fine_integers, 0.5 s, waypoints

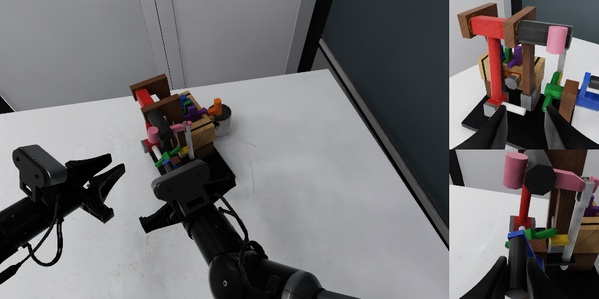R 340 -5 210, 88 34 -34, 36 -93 0, 14. L 375 106 224, 68 -69 -25, -71 -70 -1, 30. Camera 81 -54 646, 57 -9 -81, -16 -99 0
34033,-533,21034,-23654,-4362,-16676,1374,37523,10617,22377,20011,-8438,15504,2985

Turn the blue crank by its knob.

35639,-4593,19944,-23804,-4371,-16627,0,37515,10619,22363,20027,-8429,15516,2995
